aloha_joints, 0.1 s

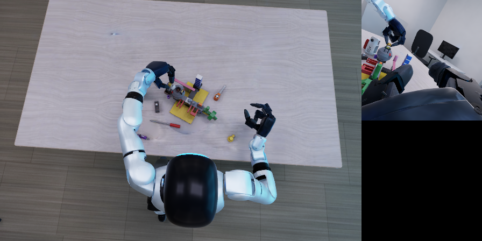R joints 1 -43 10 6 27 -37 -34, 280 -230 190, 63 77 13, 63 -60 50, 23, tips -17 74 127, -15 104 125, -51 51 53. L joints -86 37 -98 64 -40 -18 -16, 392 88 131, -32 -39 -86, 85 -52 -8, 16, tips 1 71 125, 2 94 130, 43 43 56. Camera 31 27 996, 23 1 -97, 3 -100 0
[-1.498, 0.651, -1.702, 1.116, -0.701, -0.316, -0.285, 0.17, 0.001, 0.071, 0.125, 0.002, 0.094, 0.130, 0.043, 0.043, 0.056, 0.010, -0.754, 0.172, 0.108, 0.472, -0.648, -0.600, 0.24, -0.017, 0.074, 0.127, -0.015, 0.104, 0.125, -0.051, 0.051, 0.053]

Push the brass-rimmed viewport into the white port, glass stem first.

[-1.508, 0.662, -1.706, 1.081, -0.698, -0.302, -0.267, 0.00, 0.001, 0.071, 0.125, 0.002, 0.095, 0.130, 0.043, 0.043, 0.056, 0.010, -0.754, 0.172, 0.108, 0.472, -0.648, -0.600, 0.28, -0.017, 0.075, 0.127, -0.015, 0.104, 0.125, -0.051, 0.051, 0.053]
